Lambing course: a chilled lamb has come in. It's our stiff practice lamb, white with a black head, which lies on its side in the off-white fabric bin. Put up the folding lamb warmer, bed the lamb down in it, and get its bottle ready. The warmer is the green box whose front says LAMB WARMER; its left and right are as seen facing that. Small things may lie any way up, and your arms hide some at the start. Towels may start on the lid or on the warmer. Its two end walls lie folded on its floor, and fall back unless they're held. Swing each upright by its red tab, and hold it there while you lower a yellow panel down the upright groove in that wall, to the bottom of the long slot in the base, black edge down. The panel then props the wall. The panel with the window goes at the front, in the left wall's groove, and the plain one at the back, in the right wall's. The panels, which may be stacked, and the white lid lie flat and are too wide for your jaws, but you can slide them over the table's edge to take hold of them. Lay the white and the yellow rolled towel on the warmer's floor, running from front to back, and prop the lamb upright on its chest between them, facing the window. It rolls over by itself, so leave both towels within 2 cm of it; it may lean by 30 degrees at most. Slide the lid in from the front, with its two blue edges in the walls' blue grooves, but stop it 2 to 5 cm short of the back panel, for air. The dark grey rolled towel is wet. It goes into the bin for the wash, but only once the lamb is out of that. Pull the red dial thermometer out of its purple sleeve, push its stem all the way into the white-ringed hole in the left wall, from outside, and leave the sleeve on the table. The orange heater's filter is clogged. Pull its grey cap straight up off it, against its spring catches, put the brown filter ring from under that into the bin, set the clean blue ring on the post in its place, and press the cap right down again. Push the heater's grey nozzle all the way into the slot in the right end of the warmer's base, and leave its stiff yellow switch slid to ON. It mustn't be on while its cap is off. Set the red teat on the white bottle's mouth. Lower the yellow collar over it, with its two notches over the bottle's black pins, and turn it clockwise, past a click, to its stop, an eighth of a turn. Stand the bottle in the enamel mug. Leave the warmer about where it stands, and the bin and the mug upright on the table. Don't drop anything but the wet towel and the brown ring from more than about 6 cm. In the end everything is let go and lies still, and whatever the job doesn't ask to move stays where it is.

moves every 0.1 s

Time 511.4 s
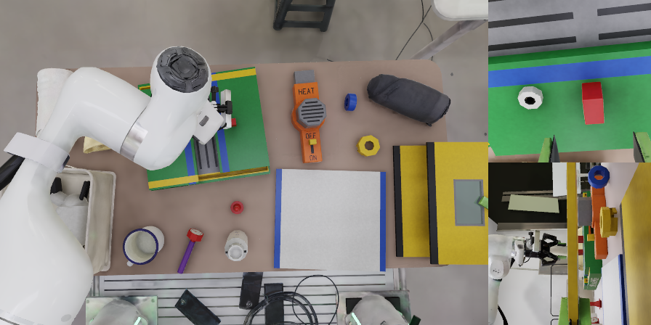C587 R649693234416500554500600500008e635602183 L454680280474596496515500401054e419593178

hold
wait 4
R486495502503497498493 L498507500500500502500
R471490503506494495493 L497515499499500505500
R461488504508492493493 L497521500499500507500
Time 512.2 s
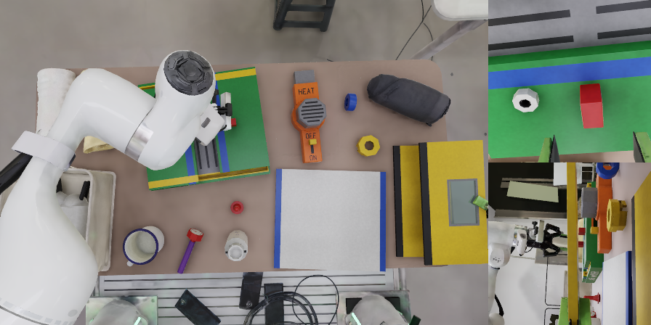C587 R641690235413500549504600506008e632599182 L453684279470595495515500401054e419594178

R475494502505496495493 L499514501499500505500
R479494500505496496493 L497509501
R474493500506495495493 L494509501500500502500
R463489503507492494493 L494516500500500503500
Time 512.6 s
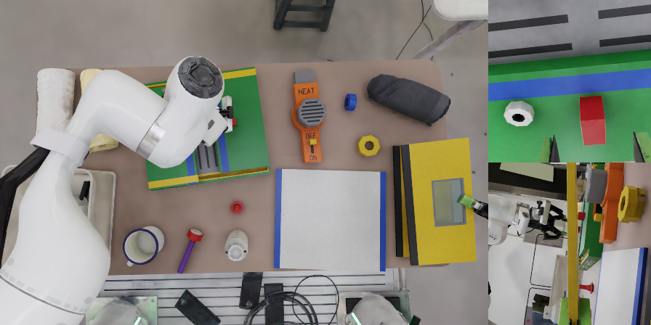C587 R630686236410502543509598516008e626594176 L451690279466594494515500401054e421596180

R474493503505495496493 L497513501
R478495501505496496493 L498510501
R475493501507495495493 L495509500
R463489503507493493493 L494514499
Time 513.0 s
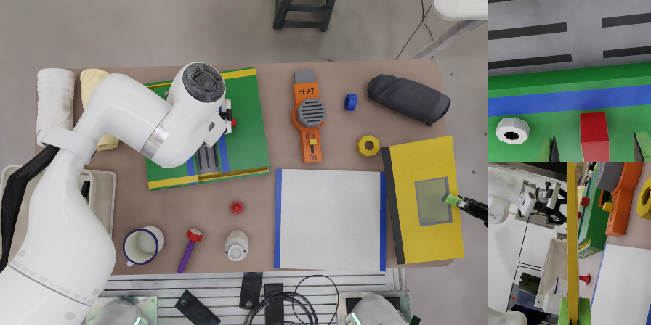C587 R618682237407504536514596526008e622589170 L450695279465594494515500401054e421597181

R475493503505495495493 L496510500
R478494501505496496493 L498503501500500501460
R474493501507495495493 L499499501500500501460
R464489504508493493493 L500499501500500501460
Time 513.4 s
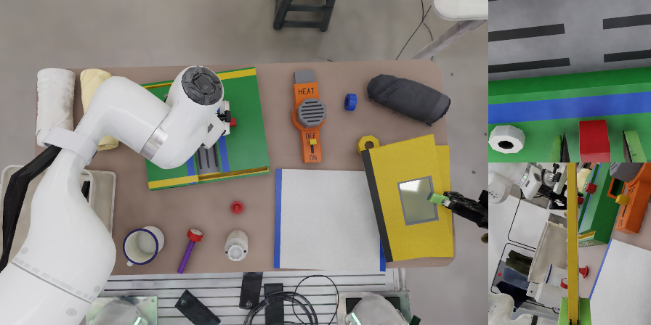C587 R607678237405507529518592536008e618585163 L449696279465593494515500401036e421597181

R476493503505496495493 L500500501500500500460
R479494501505496496493 L500500501500500500468
R474494502506495495493 L500500501500500500478
R463489504507492493493 L500500500500500500480
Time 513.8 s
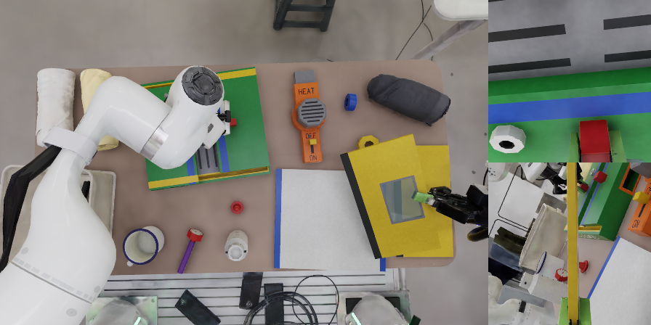C587 R595674238403511522521587546008e615582155 L449696279465593495515500401019e421597181

R476492504505495495493 L500500500500500500480
R480494502505496496493 L500500500500500500480
R475493503507495495493
R463489504508493494493
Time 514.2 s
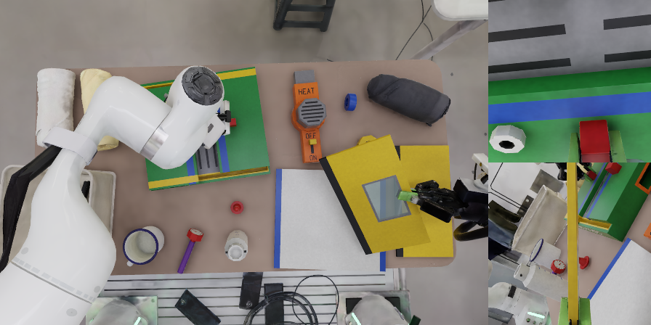C587 R584671239403516515522580555008e613580148 L449696279465593495515500401019e421597181

R476493504505496495493
R480494503505497496493
R475492503507495495493
R463488504508493494493
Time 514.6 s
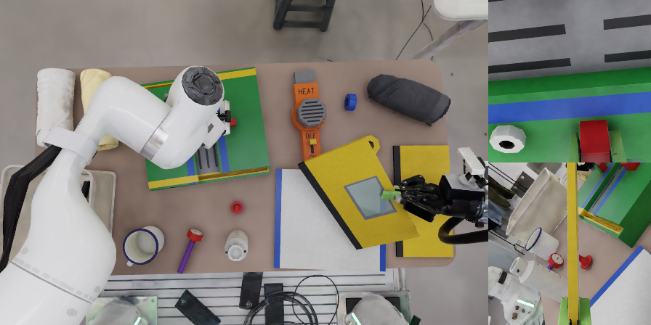C587 R573667240403521509522573564008e612580143 L449696279465593495515500401019e421597181

R476493505505496495493
R480493505505497496493 L499496500501500495490
R475491505507495495493 L499492500501500490490
R463488505508493493493 L498489500502501486490
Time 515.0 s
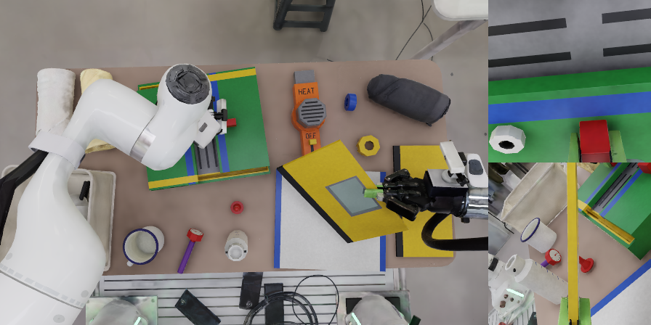C587 R561663241404527504522566572008e611579140 L449695279473596495515499401020e419594179

R475493505505496495493 L498492500502501491490
R480493505505497496493 L498493500502501492490
R476491505507495496493 L497493500502500490490
R464488506508493494493 L496490500502500487490
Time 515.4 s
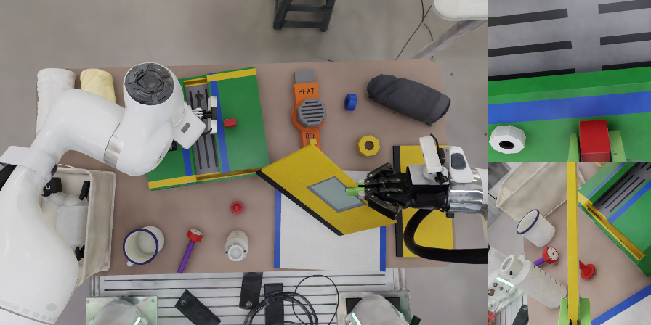C587 R550660242406533499520558579008e609579138 L448692279487599497515499401020e414590175

R475492505505496495493 L497492500502500491490
R479493505505497496493 L497494500502500492490
R475490504508495495493 L496492500502500490490
R464488505509493493493 L495490500502500487490
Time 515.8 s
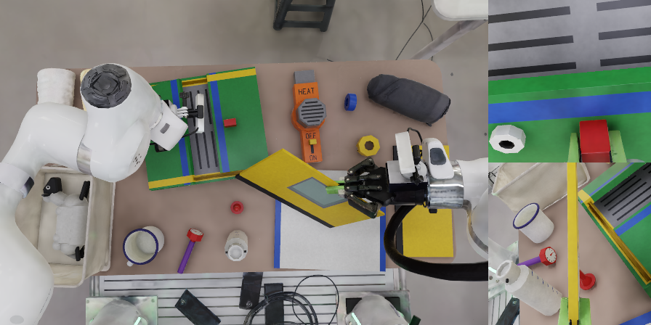C587 R538656243408540496517548586008e608579137 L447689279502600499515499401020e410587171

R476493505505496495493 L496493500502501491490
R480494506505496496493 L495494500502501492490
R475492506507494495493 L494493500502500490490
R463488507508493493493 L493491500503500487490
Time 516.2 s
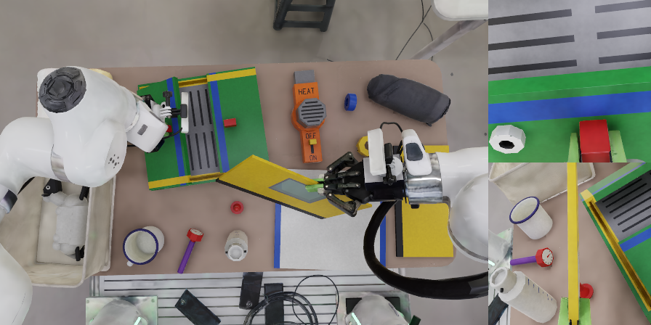C587 R527652244412546492513540591008e606579139 L446686278516599501515499401020e406585167

R475492506505496495493 L495494500502500492490
R480494506505496496493 L494495500502500492490
R475492506507494496493 L494494500502500490490
R463488507509493494493 L491492499503500487490
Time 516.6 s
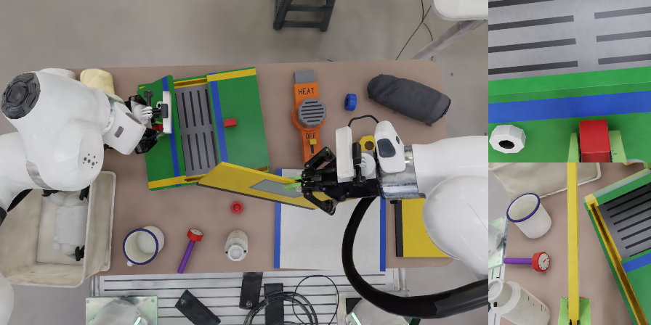C587 R516648245415552490508531595008e603579141 L444683278530595504515499401020e404583164

R475493507506496495493 L493494500502500492490
R479493506505496495493 L494495500502500492490
R475491506507495495493 L492495499502500490490
R463487506509493494493 L490493499503500487490
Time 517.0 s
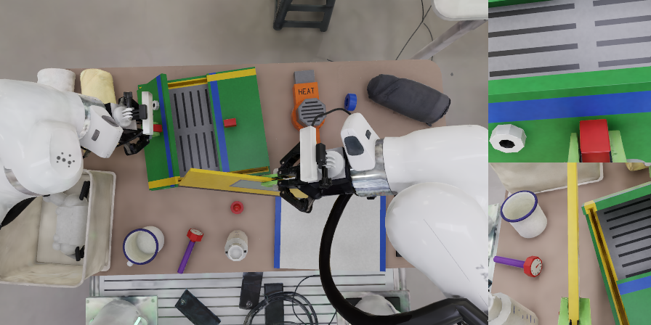C587 R505645246420559489502521598008e600579144 L442681278543590506515499401020e402582162

R474493506506496496493 L493496499502500492490
R479493507505496496493 L493496499501500493490
R475491507507495495493 L492496499502500491490
R463487506508493494493 L489495499502500487490
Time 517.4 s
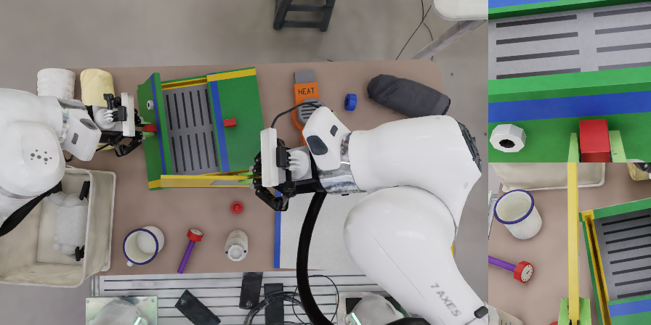C587 R494641247425565488495512599008e596580148 L439679277555583508515499401019e400581161

R473492506506496496493 L492497499502500491490
R478493508506496496493 L492498499502500492490
R474491507508494495493 L491497499502500491490
R465488506508494494493 L490497499502500489490
